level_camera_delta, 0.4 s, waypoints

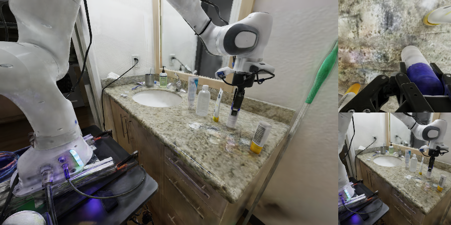R 292 245 516, -2 100 -2, 45 2 89, 39. Camera 330, 1 45 90, 100 -2 0

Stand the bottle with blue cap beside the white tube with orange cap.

R503511506501502499461
